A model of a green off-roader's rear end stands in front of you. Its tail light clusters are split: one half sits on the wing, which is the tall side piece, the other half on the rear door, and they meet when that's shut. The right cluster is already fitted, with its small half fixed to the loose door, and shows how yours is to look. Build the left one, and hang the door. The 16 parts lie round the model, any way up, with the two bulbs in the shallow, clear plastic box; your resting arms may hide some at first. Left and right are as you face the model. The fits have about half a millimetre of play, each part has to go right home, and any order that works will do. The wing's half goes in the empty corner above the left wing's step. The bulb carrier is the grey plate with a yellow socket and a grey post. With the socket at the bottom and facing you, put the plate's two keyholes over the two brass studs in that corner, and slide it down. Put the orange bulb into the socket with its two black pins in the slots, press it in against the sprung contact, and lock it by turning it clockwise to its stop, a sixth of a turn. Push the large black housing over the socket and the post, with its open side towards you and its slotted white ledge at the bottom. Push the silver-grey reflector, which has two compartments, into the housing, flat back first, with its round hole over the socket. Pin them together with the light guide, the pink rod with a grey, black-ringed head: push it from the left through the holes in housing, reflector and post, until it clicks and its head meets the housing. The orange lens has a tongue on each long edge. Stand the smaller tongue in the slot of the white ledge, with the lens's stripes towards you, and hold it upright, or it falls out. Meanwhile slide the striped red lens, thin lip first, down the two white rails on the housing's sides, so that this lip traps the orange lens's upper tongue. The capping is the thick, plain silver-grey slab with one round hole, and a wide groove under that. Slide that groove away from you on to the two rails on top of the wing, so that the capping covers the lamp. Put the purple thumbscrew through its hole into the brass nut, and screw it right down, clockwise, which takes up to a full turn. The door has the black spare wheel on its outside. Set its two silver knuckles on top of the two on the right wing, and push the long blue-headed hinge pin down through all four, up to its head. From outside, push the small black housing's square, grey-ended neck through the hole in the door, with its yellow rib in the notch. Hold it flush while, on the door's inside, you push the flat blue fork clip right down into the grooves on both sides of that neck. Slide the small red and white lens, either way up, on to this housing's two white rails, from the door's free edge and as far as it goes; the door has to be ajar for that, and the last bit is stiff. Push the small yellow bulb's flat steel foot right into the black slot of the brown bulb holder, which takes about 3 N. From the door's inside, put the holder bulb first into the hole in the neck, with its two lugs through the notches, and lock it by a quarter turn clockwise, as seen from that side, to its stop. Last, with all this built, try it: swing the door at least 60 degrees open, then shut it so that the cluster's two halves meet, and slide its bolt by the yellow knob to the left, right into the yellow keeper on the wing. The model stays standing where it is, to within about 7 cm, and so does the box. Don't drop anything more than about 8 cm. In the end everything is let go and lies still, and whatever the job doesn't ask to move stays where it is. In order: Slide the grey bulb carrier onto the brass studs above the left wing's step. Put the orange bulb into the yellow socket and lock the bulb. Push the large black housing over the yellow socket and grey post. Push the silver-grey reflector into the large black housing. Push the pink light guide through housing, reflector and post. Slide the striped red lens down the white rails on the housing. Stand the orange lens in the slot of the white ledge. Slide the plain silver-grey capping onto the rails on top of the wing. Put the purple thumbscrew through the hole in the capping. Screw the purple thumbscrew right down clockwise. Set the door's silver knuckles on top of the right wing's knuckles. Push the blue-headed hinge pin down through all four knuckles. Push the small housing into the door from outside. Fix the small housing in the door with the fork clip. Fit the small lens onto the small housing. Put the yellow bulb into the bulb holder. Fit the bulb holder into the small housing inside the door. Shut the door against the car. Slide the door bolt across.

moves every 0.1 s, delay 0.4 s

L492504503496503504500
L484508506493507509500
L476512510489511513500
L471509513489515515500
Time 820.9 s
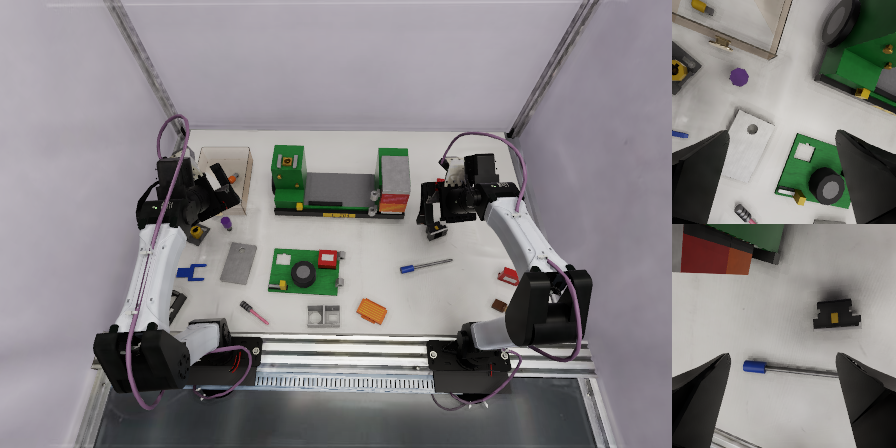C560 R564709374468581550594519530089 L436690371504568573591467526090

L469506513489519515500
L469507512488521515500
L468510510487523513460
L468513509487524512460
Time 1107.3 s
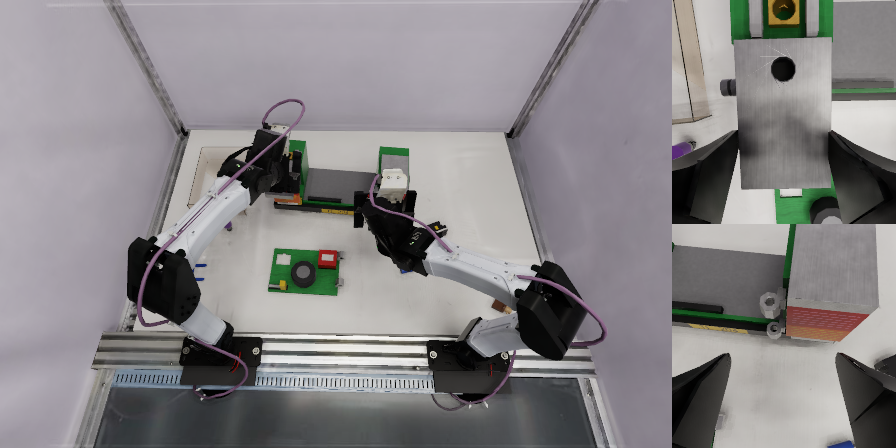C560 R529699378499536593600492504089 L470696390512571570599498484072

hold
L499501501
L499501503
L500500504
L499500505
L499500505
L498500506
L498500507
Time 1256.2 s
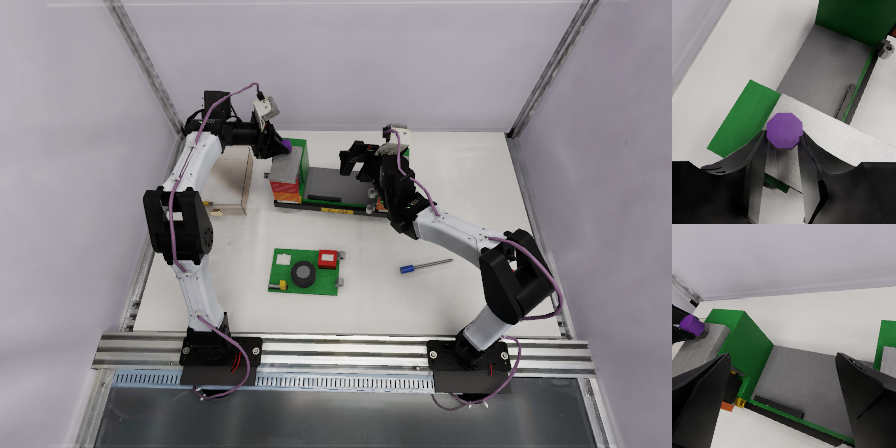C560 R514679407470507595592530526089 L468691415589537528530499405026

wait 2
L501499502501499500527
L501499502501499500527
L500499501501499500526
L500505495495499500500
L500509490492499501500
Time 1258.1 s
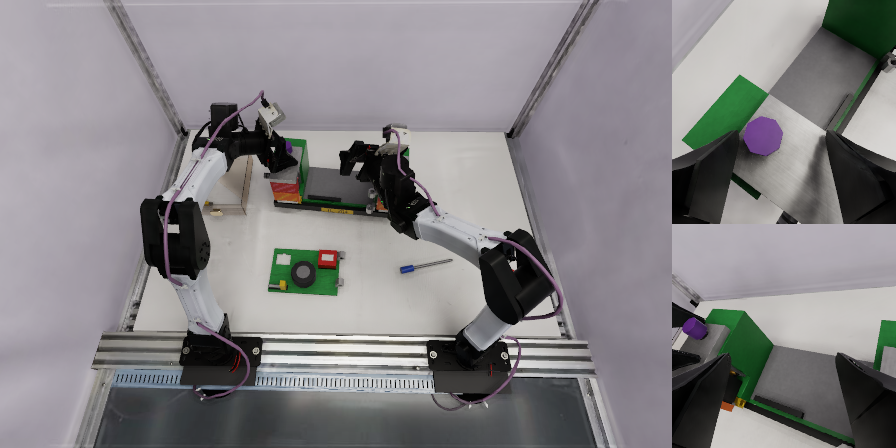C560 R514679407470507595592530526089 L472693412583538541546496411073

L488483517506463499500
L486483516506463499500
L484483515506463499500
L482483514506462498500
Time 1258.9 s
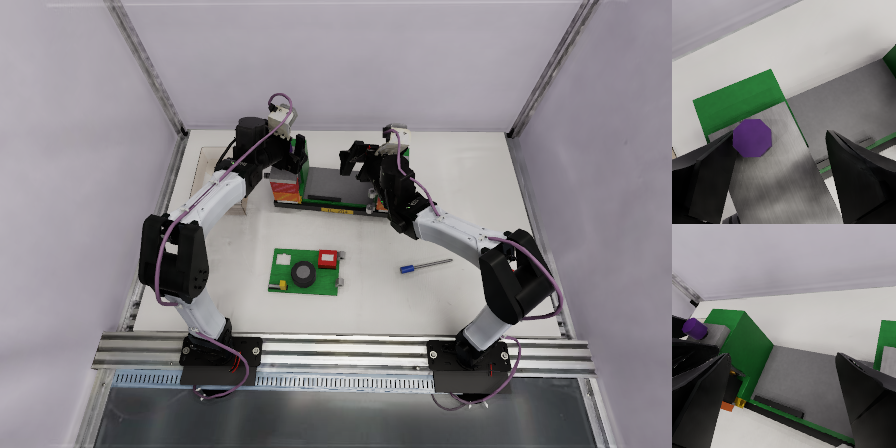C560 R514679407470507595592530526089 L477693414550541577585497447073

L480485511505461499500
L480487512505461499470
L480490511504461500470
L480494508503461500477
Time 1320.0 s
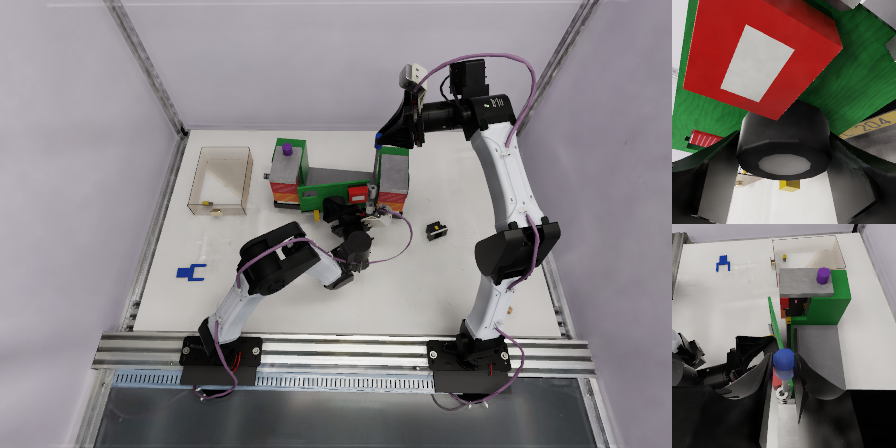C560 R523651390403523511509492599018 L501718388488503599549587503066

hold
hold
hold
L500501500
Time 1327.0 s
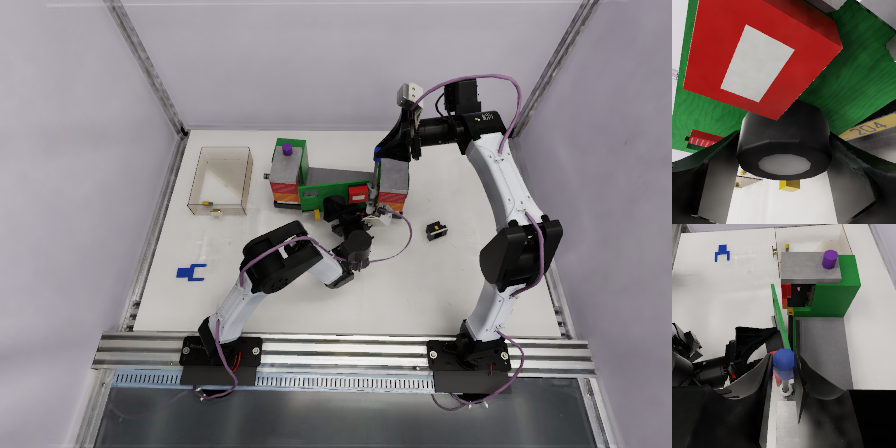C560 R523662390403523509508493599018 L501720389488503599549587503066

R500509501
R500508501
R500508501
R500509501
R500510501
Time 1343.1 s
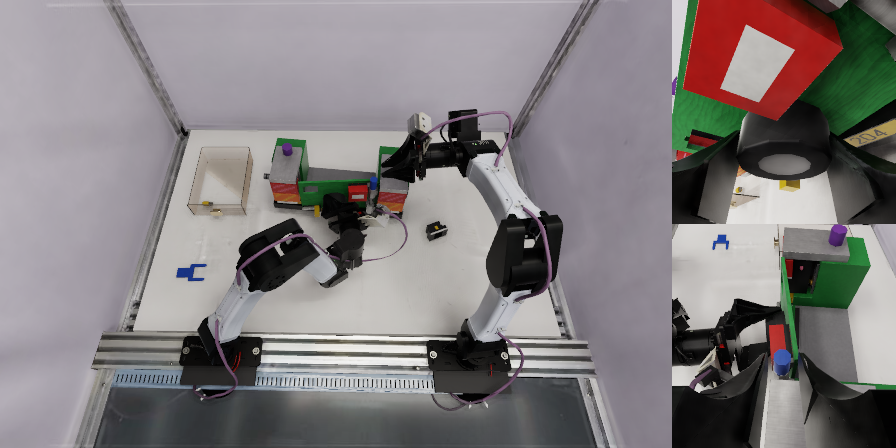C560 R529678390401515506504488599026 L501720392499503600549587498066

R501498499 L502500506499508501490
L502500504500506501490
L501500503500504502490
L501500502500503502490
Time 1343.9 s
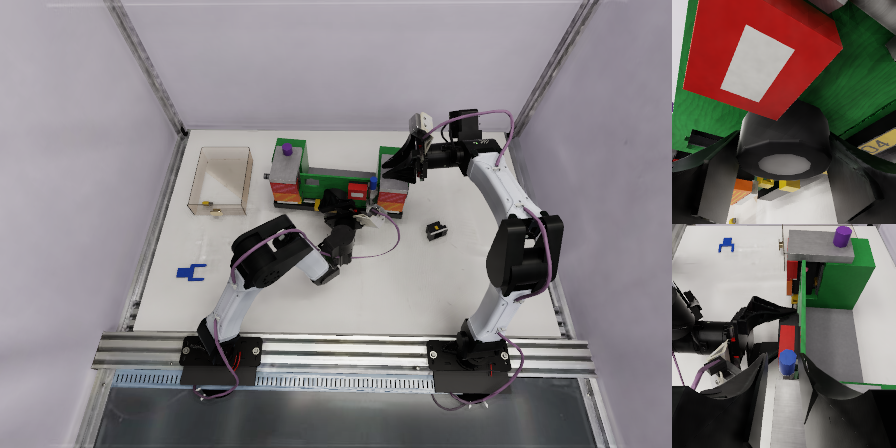C560 R529678389401514505504490599026 L501720395512503599549587492066

hold
hold
hold
hold
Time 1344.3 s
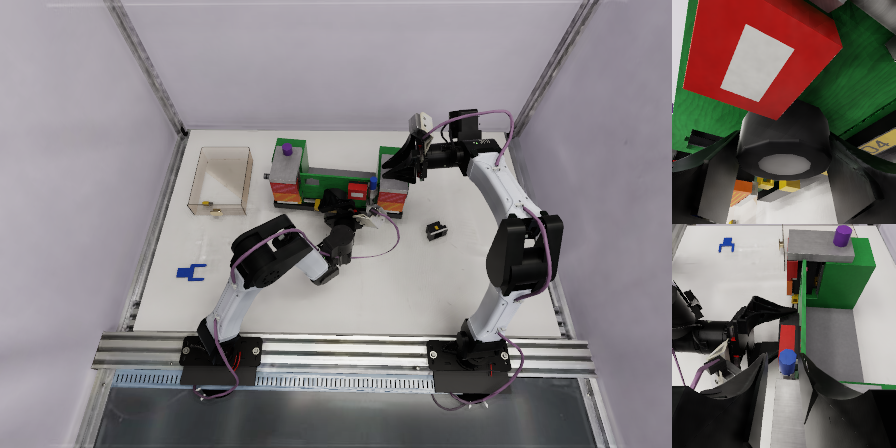C560 R529678389401514505504490599026 L501720395513503599548587491066

hold
hold
L501500500
L502499499500500500490
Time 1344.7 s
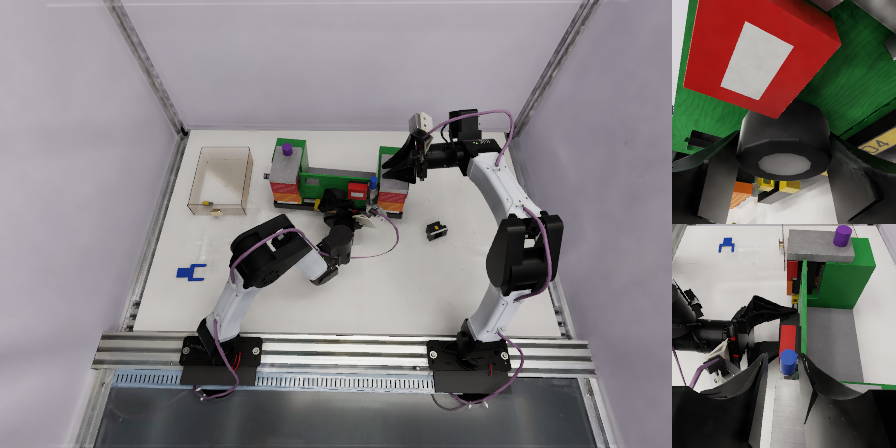C560 R529678389401514505504490599026 L501720395514503599548587491066

L501499499500500500524
L502499499500500500524
L501499499500500500523
L500499497
L499499496500497498500
L498499496500497498500
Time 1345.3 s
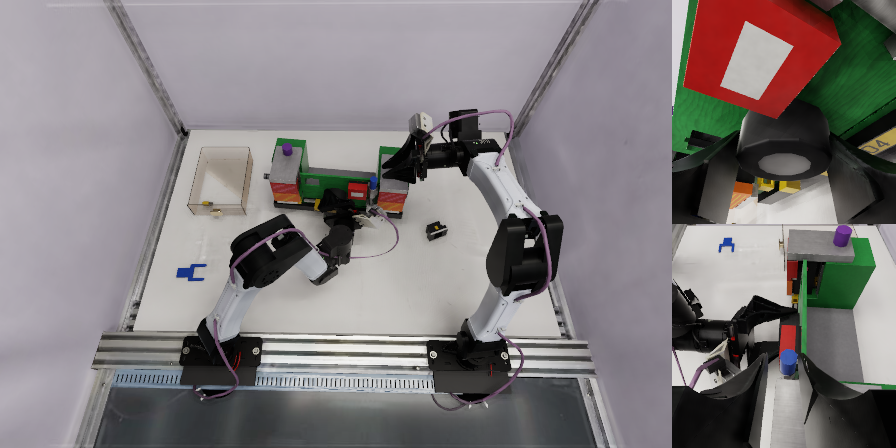C560 R529678389401514505504490599026 L501720396516503599547588490086

L498499496500496498500
L498498493500496498500
L498498490500496499500
L500498490
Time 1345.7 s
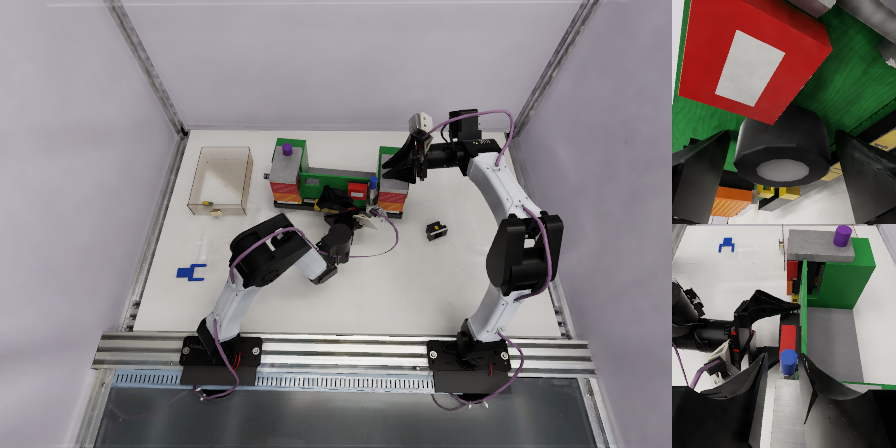C560 R529678389401514505504490599026 L502720396517503598546588489089

L501498489
L500497489
L500497488
L500497490
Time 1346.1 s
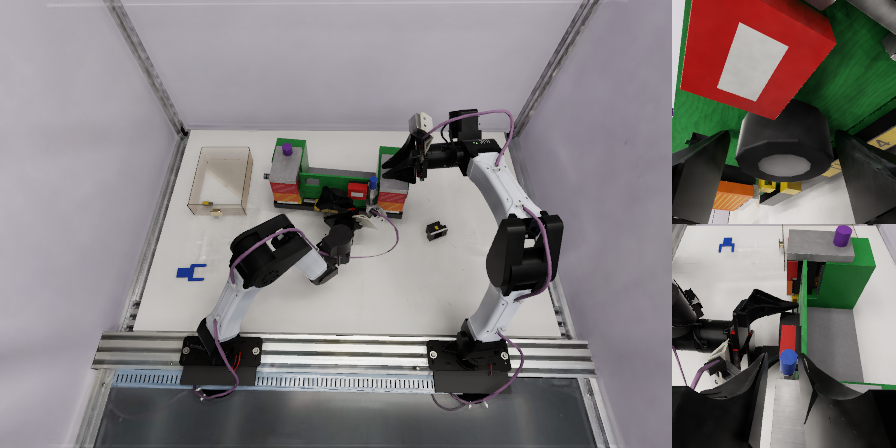C560 R529678389401514505504490599026 L502720395515503599546588490089

L501497490
L500497490
L500497491500500498500
L500497492
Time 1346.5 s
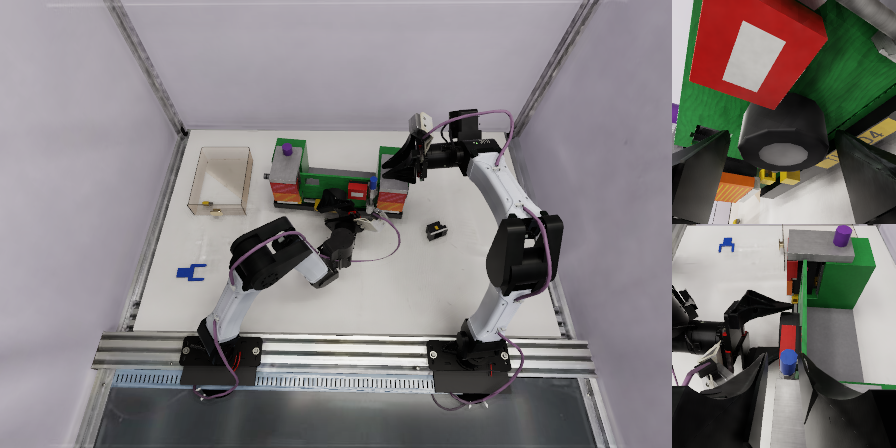C560 R529678389401514505504490599026 L502719392514503599546588490089

L500497495
L499498497
L500499497
L500499497
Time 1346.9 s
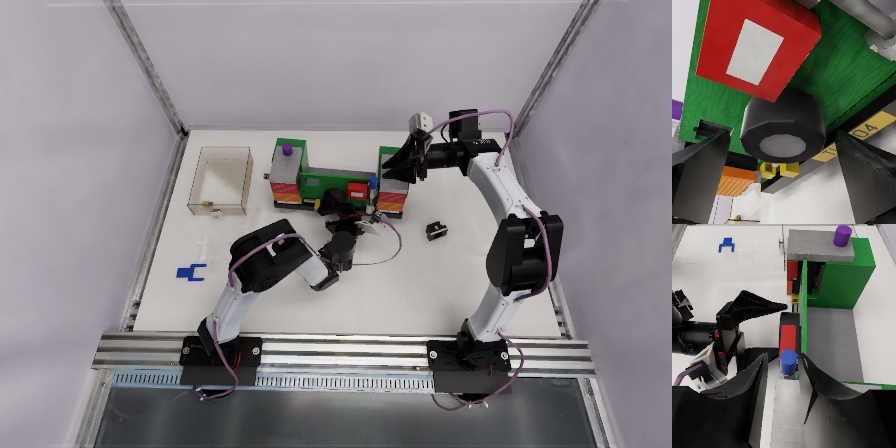C560 R529678389401514505504490599026 L502719390514504599546588490089

L500499497
L500498498
hold
hold
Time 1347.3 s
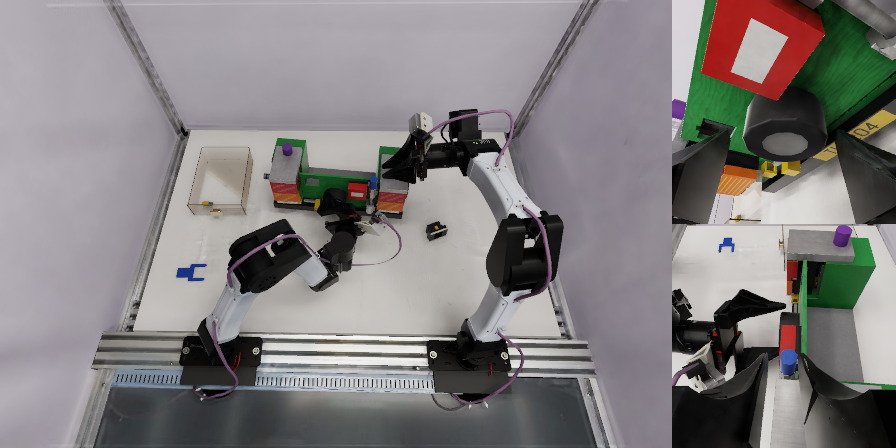C560 R529678389401514505504490599026 L502719390514504599546588490089

hold
hold
hold
R511501498499506497500 L504497486
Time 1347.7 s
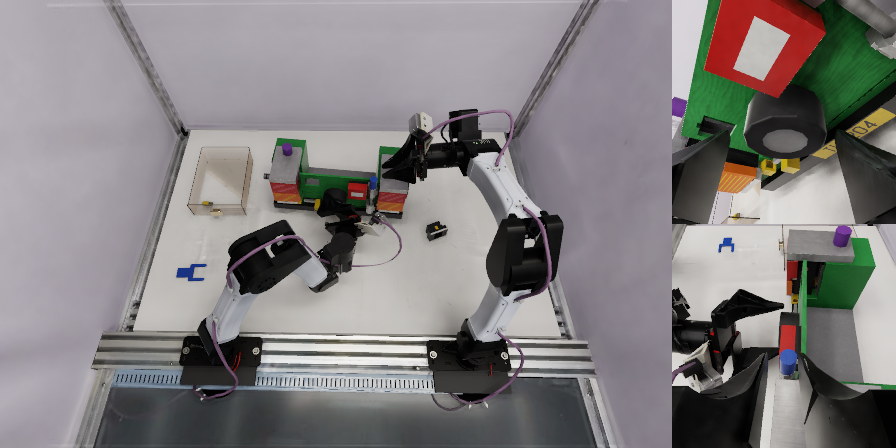C560 R529678389401514505504490599026 L502719389514504599547587490089

R521501496498512494500 L508495473
R530503494497517492540 L511492460
R533504490497519491540 L511488455
R528503490498518492540 L505488462
R527509491497518492515 L499482467500496501500
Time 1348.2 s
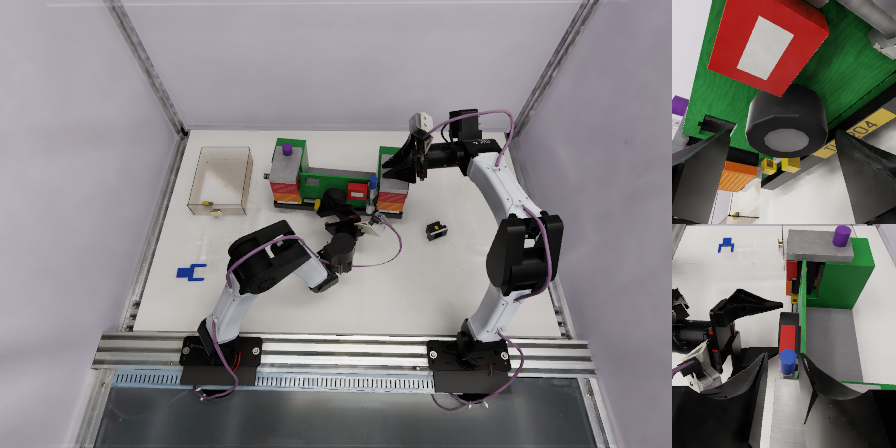C560 R530678389401515506505491599026 L502718388514503599548587490089

R528515492496519492510 L497477470500496502500
R528517493496519493500 L496477474499496504500
R530518493496520493500 L488478492497496511483
R530518493497521494500 L479482511495495519483
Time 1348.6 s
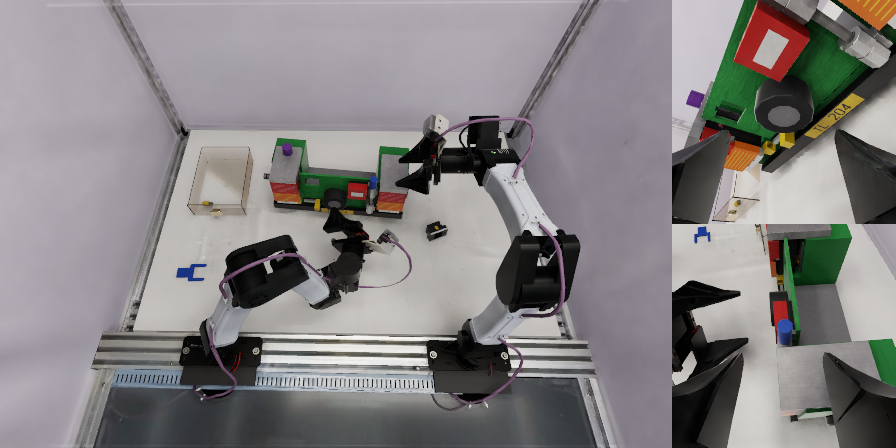C560 R538677387405521521520491598072 L508714374517502598549586489089

R528518493498520494500 L475489521494495523487
R530523492498521494500 L469495528493495527500
R532525492498523495500 L470499529491496530500
R528524494498520495500 L478504524491499527500
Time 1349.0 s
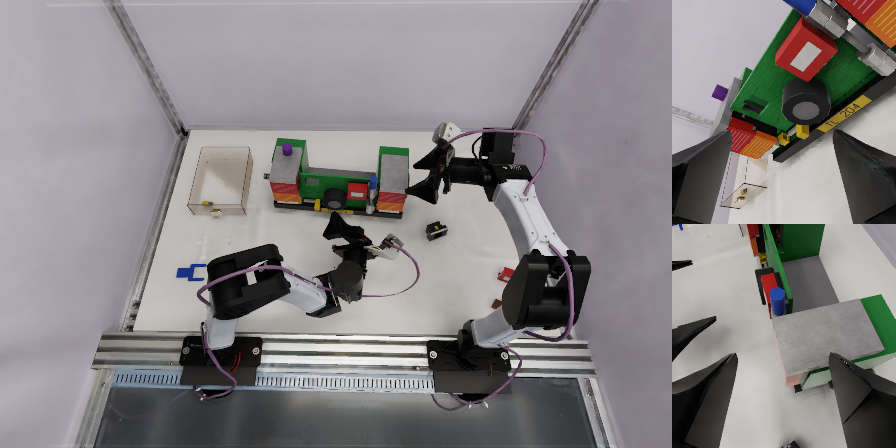C560 R547681385412527538537493593078 L507703367516501599553585491073

R529528493499521496500 L476504523489500527500
R530530494500522496500 L475503522488501526500
R527531493500520497500 L478503520489501524500
R528532492500520497500 L475503519488501522500
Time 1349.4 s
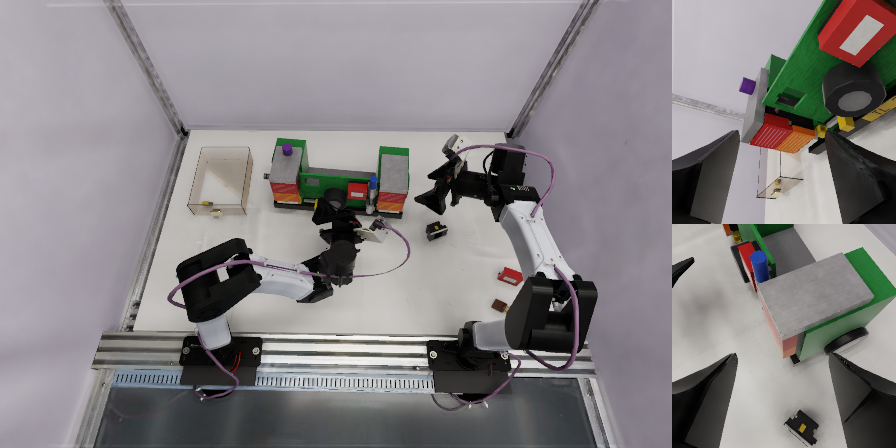C560 R554686382420532551551494586078 L496698374507506600541591492072

R527531493502520497500 L475505517488501522500
R528536491501520497500 L474505516487501521500
R527539488501521498500 L470504515486500521500
R527538489502521498500 L468504514485500520500
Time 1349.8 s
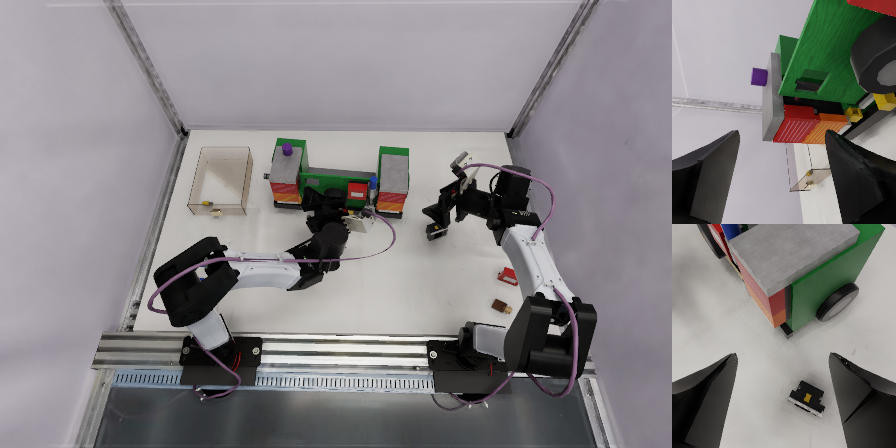C560 R561694379430535563565494575078 L486696379501515599524596485072

R526537489503521498500 L469504512485501520500
R525535491504520498500 L464506511483501520500
R523532493504519498500 L461507509481501520500
R520525496505516498500 L466507507482501518500
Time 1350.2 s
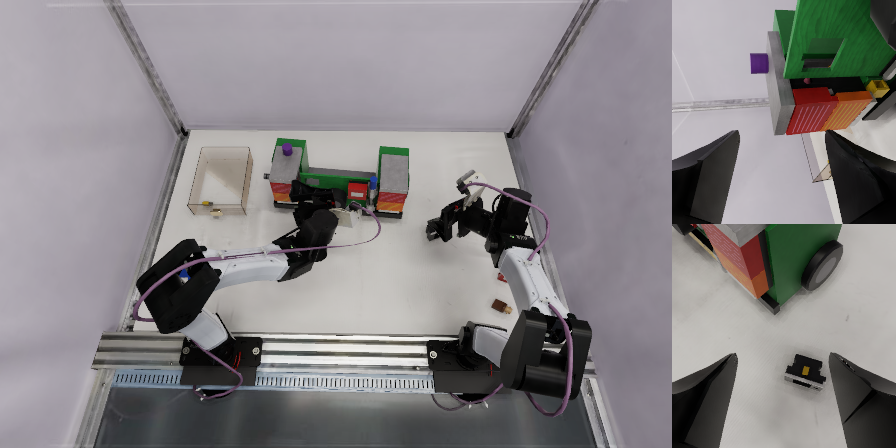C560 R569707374444537574578495562078 L475695383496526597509596475072

R516520499505513498500 L465507505481501517500
R513516501505511498500 L464509502480501516500
R510514502505510498500 L466509501481501515500
R506518506503508498500 L462508498479501514500
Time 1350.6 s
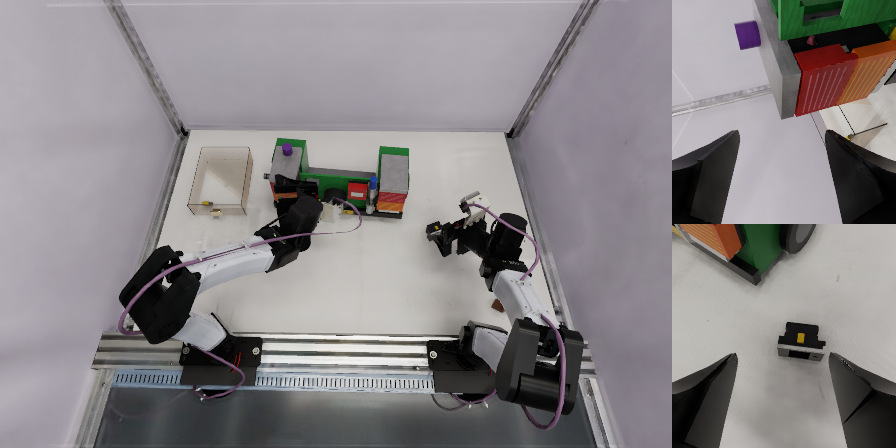C560 R573717371454537581586495551078 L464694385489535593499593464072

R502521511502506498500 L461508496478501513500
R500518512502504498500 L465508495479501512500
R501512508503503498500 L463508492478501511500
R503503504504504498500 L463510488476502510500
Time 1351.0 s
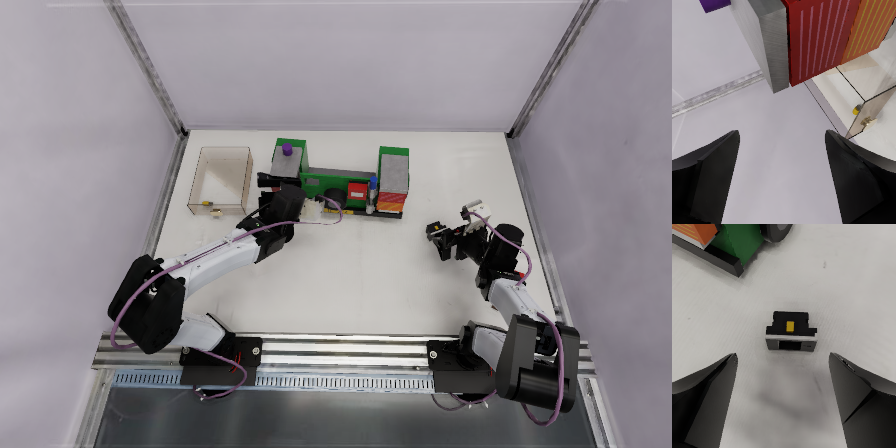C560 R576722371461535585590494543078 L452694385482546587490587451072

R503499501504503498500 L466509488477502508500
R502502499502503498500 L464508485476501507500
R501504497501503499500 L465508482475502506500
R501505496500503499500 L468508482476502505500
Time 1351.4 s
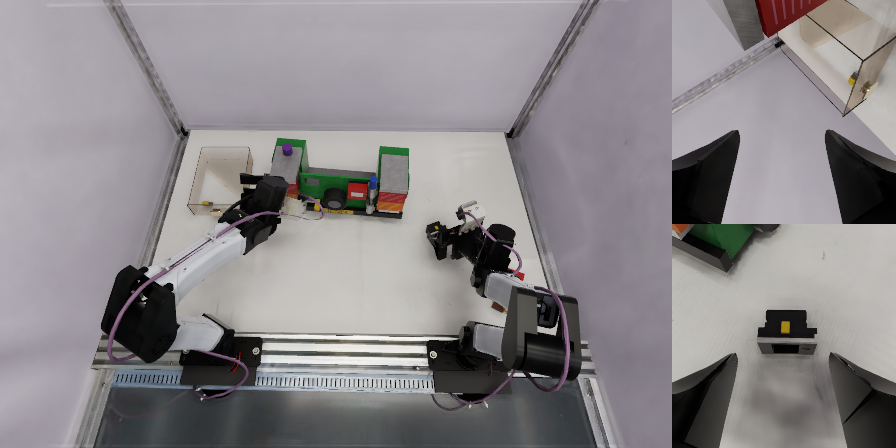C560 R575727374463536585591494542078 L440694383476558578486578438072

R501505496 L466508477475501503500
R501503498 L467507473474502502500
L471507474476502501500
L471506470475502499500
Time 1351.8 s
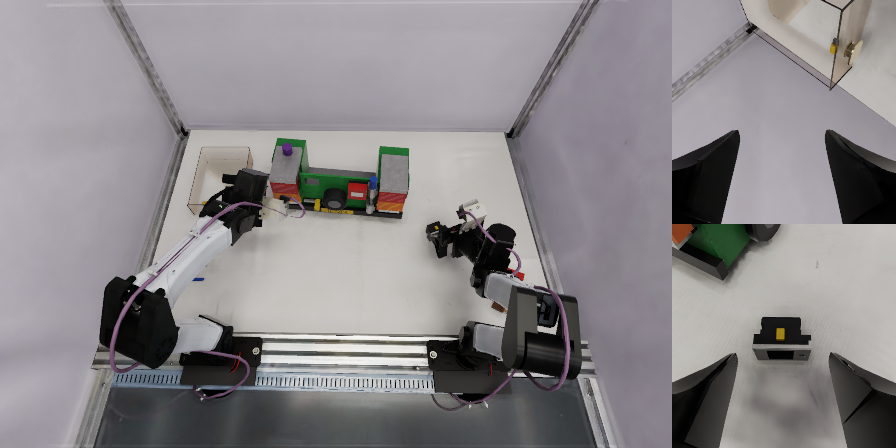C560 R576726374464534587591493540078 L426694379470570565486564424072

L472507466474502497500
L477507468476502496500
L478507463475501494500
L481509459474502492500
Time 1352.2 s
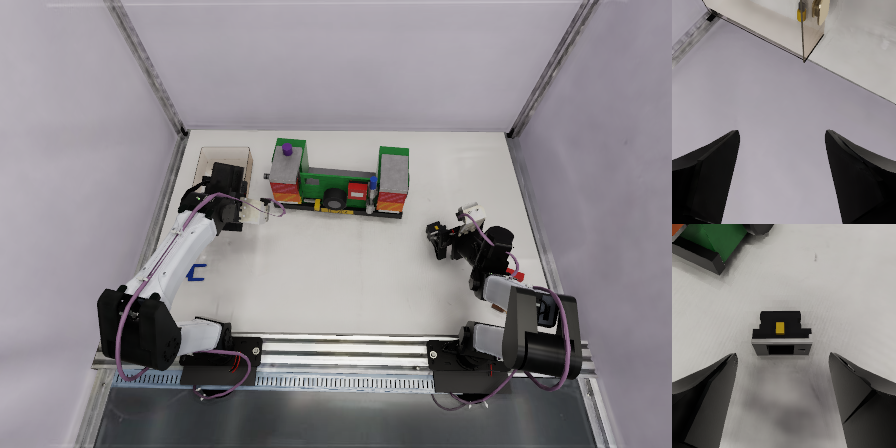C560 R576727374466535587592492539078 L416693373468580551489551415072

L485508463476502492500
L486511459476501490500
L490515455474501487500
L494515463478502488500
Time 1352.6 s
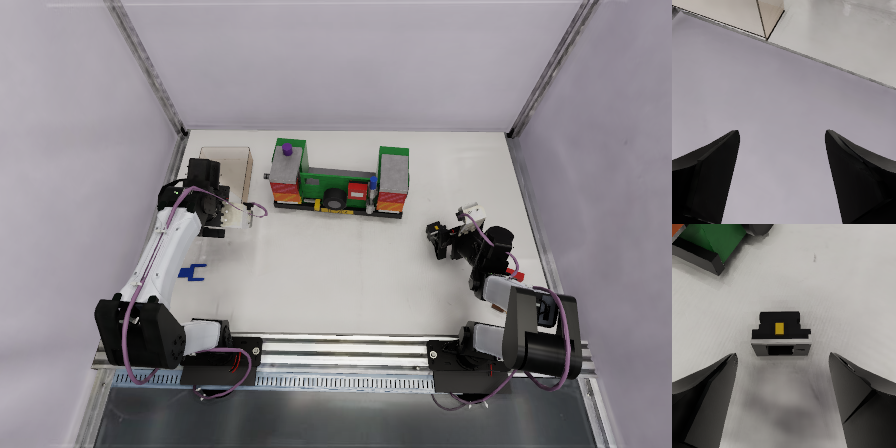C560 R576727374466535588592492539078 L408692366469587538493538408072

L496524465478501487500
L502535469478502486500
L504536474480503487500
L504547478480503488500
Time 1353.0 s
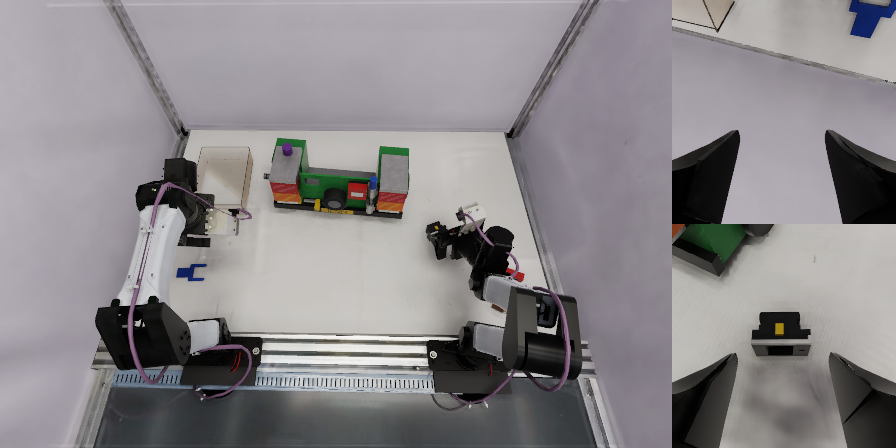C560 R576727374466535588592492539078 L400693354475595521502522402072

L507552483482504490500
L508554487484504491500
L506551491487503492500
L505544494490502493500
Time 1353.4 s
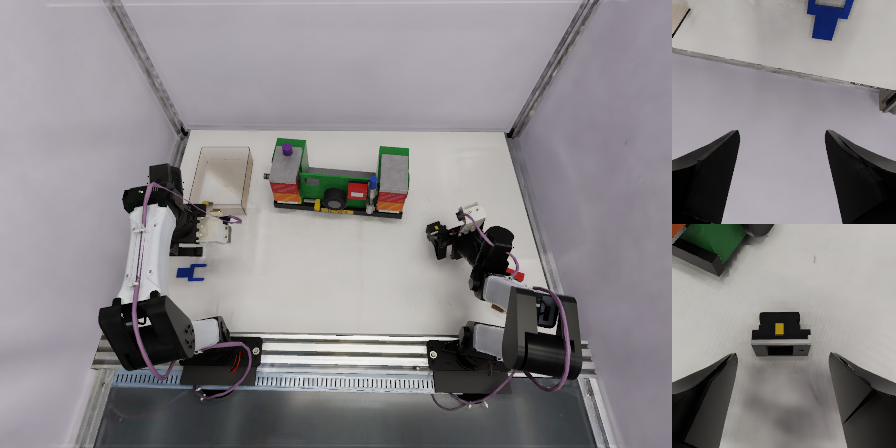C560 R576727374466535588592492539078 L399699349482598510504511401072

L504538494492502494500
L504533494493502494500
L504527493493502494500
L504524493493502495500
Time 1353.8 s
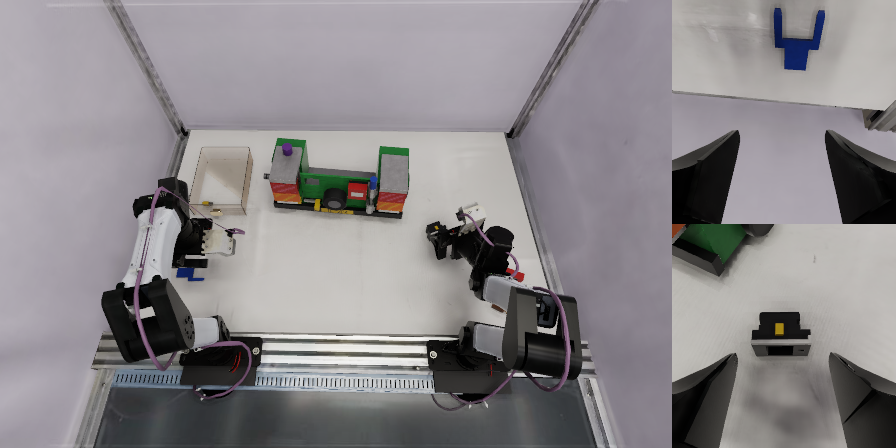C560 R576727374466535588592492539078 L400711347486599502503502400072

L504522493492503495500
L505522492492503495500
L505522491491503495500
L505522490492502495500
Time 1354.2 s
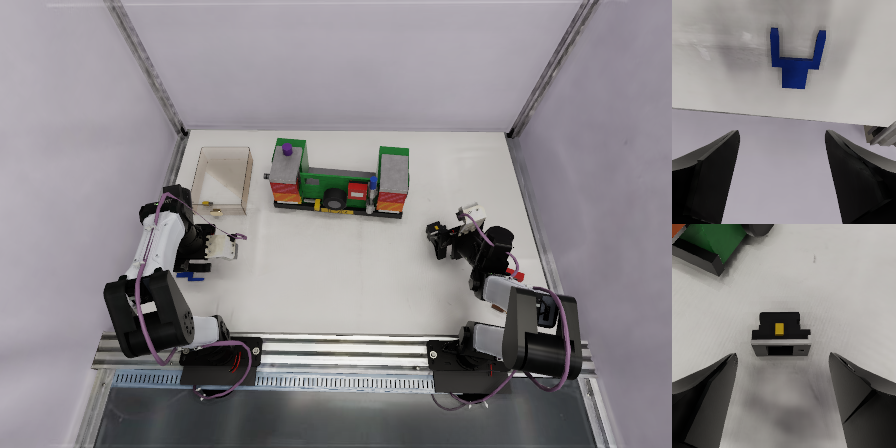C560 R576727374466535588592492539078 L399718347487599502504502400072

L505522490491502495500
L505520490491502495500
L505517490491502495500
L505514489492502495500
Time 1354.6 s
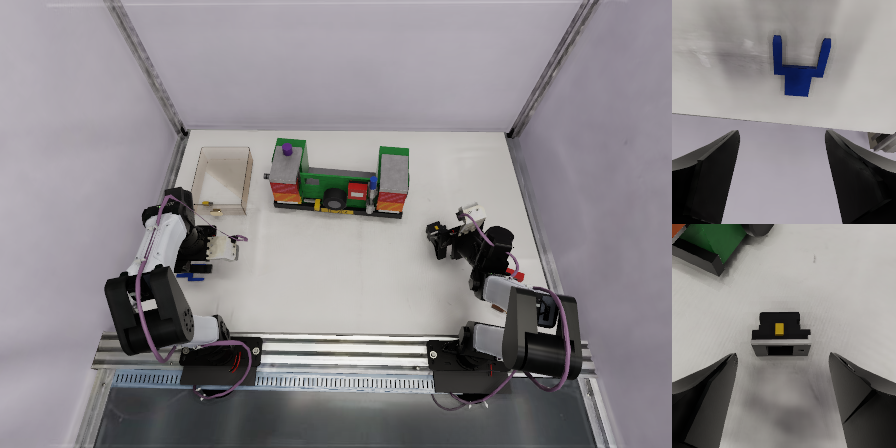C560 R576727374466535588592492539078 L399721347487599502504503400072

L505513488491502495500
L506513488491502495500
L506512488491502495500
L505511488492502495500
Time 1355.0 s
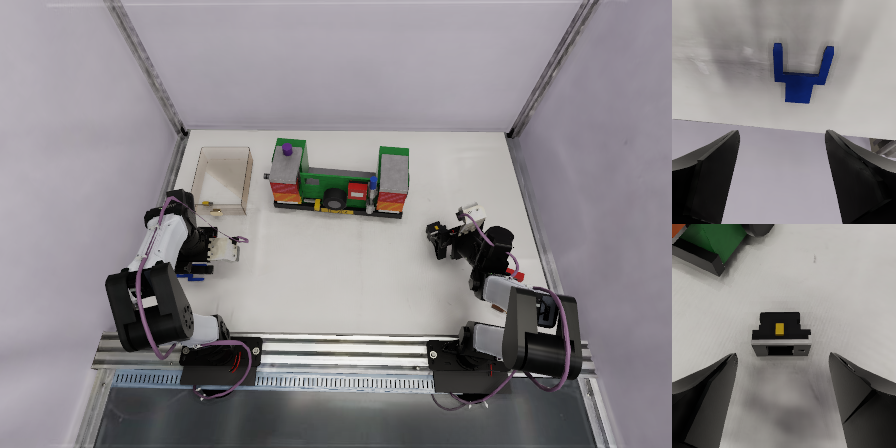C560 R576727374466534588592492539078 L399723348487599502504503400072

L504507490494502496500
L503504492496501497500
L503501495497501498500
L502501497
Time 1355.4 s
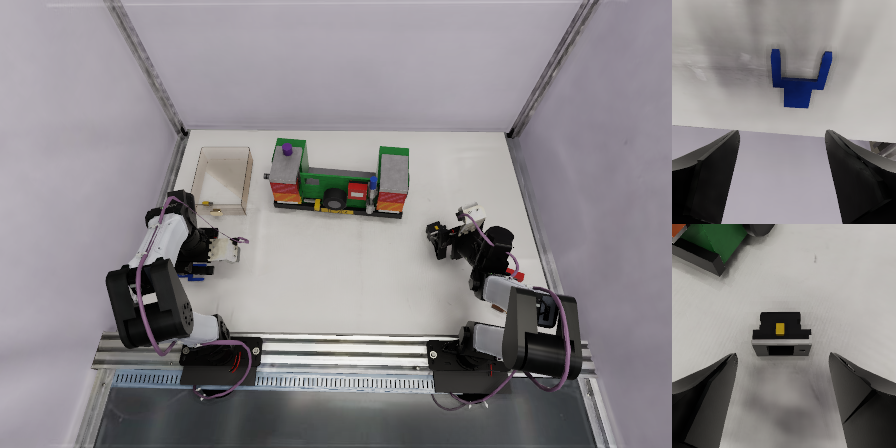C560 R576727374466535587592492539078 L400724348488599500503500400072

hold
hold
L499499502
L499499502
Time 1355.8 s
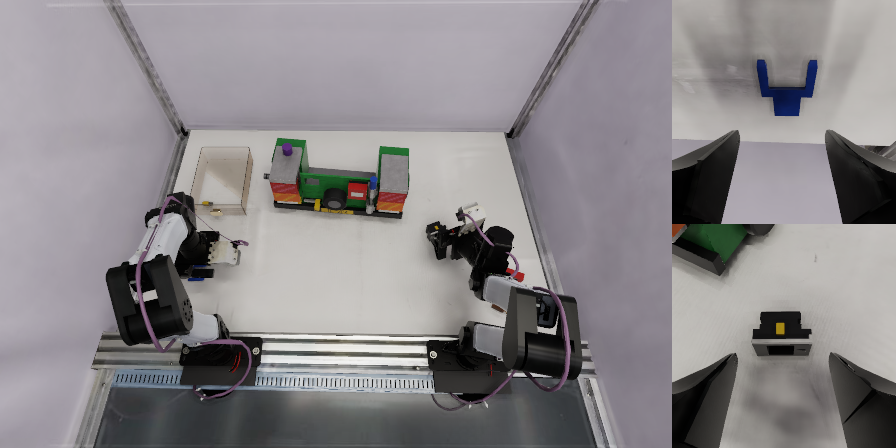C560 R576727374466535587592492539078 L400726346492600496501496400072

L499499502
L499499502
L499499502
L499499502
L499499502
R498507506 L499499502
R496512510 L499499502
R495516513 L499498502
R497512516 L499498502
R501503518506503499500 L499499502
R503498519507504498500 L499499502
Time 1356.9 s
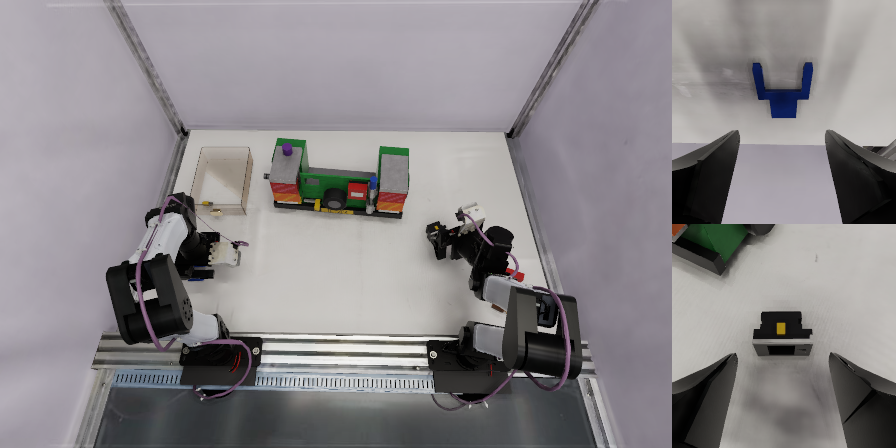C560 R575728374465535587592493540078 L401726345492600495501495400072

R505494516507504498500 L499499502
R505494516506504498500 L499499502
R505495516506504499500 L499499501
R504499516504504499500
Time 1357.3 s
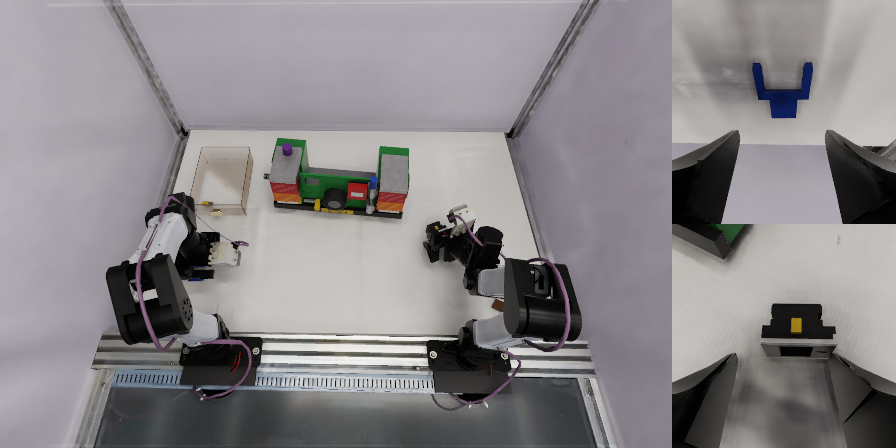C560 R572736375462539584590495543078 L401726345492600495501495400072

R504500516504504499500
R505495516505504499500
R506493516505504499500
R507493514504504499500
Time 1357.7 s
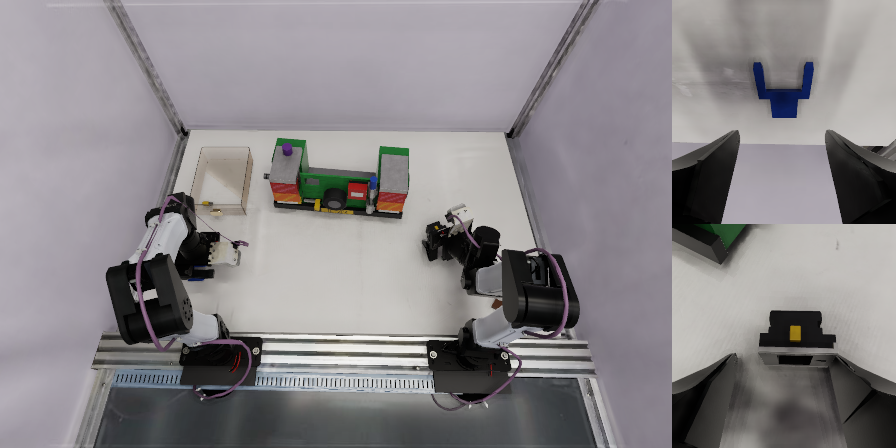C560 R572737376463538585590494542078 L400726345492600495501495400072

R506493513504503499500
R506493513504503499500
R506493513504503499500
R506493512504503499500
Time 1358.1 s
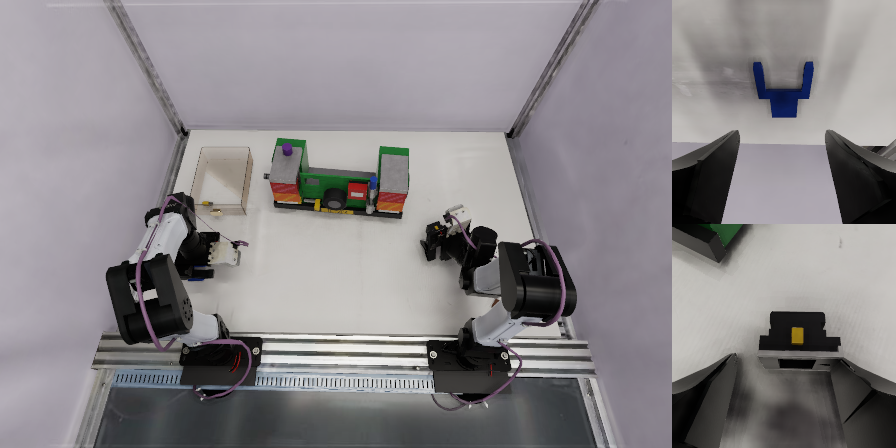C560 R571738377463537585590494542078 L400726345492600495501495400072

R505493509503503499500
R503494506503502500500
R501497503
R500498501
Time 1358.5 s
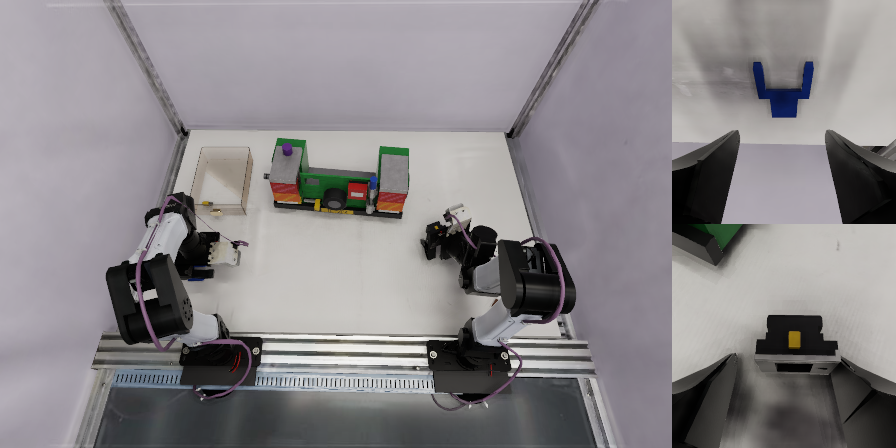C560 R572737379464537586591493541078 L400726345492600495501495400072

hold
hold
R500501498
R500501498
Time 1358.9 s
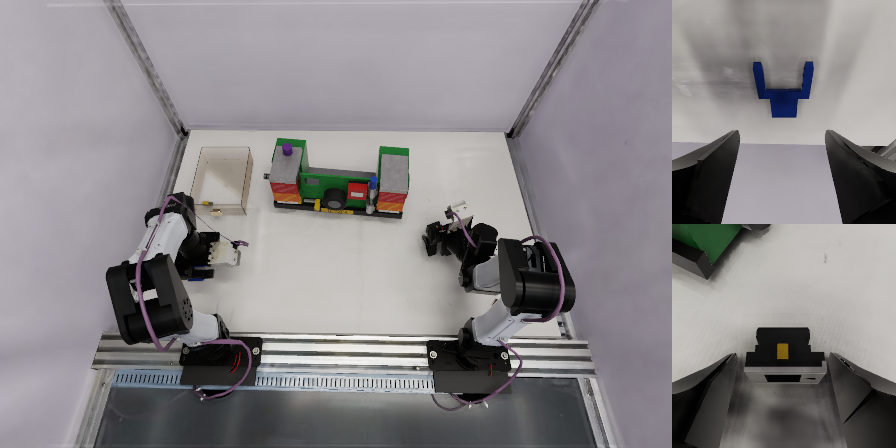C560 R573736381466534587592492539078 L400726345492600495501495400072

R500502498
R499501499
hold
R500502499
R500501499
R500501499499500500460
R500501499499499500460
R500501499499500500460
R500501499499500499460
R499501499499499499460
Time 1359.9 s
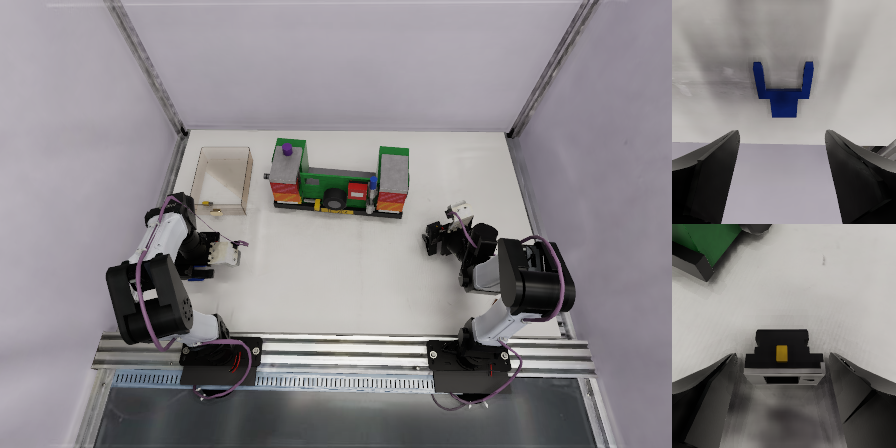C560 R573736381466534588592492539068 L400726345492600495501495400072

R500501499499500500460
hold
hold
hold
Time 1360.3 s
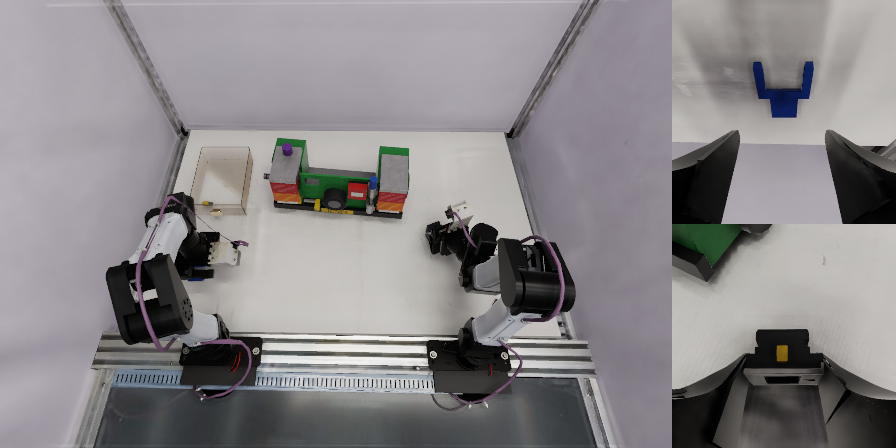C560 R573736381466534588592492539055 L400726345492600495501495400072

hold
hold
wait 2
R500498500
R501495500
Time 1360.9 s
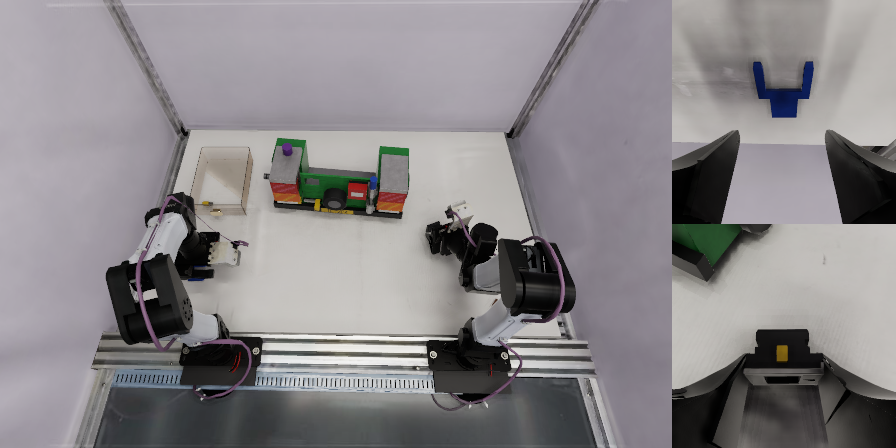C560 R573736381466534587592492539055 L400726345492600495501495400072

R501490500
R501486501
R501479501
R502474501
R503471493
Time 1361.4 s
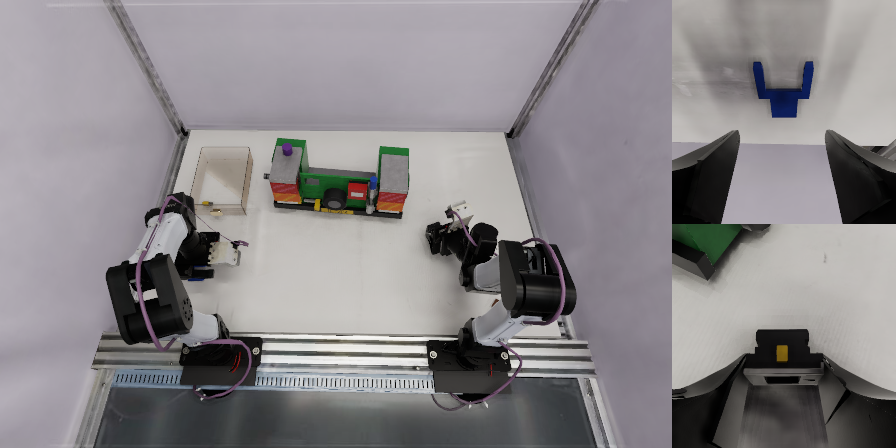C560 R573736380466536587592493539055 L400726345492600495501495400072

R504470486
R502478473499500501490
R500487463496499503490
R490503462488499508490
